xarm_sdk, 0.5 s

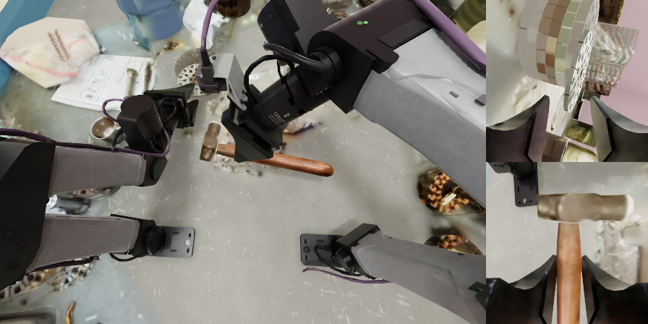R 176 16 193, -18 73 -66, 95 -4 -32, 27. L 369 162 81, 94 -5 -33, 33 -2 94, 47. Camera 40 -11 546, 30 5 -95, 5 -100 -4
right.set_servo_cartesian([176.3, 15.8, 192.6, -154.3, -43.2, 69.1])
right.set_gripper_position(268)
left.set_servo_cartesian([369.2, 161.9, 80.6, 109.3, 0.1, 86.8])
left.set_gripper_position(460)

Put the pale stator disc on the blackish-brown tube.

right.set_servo_cartesian([180.1, 18.5, 199.5, -155.0, -44.5, 69.0])
right.set_gripper_position(0)
left.set_servo_cartesian([370.4, 161.8, 81.9, 109.0, 0.1, 86.8])
left.set_gripper_position(427)
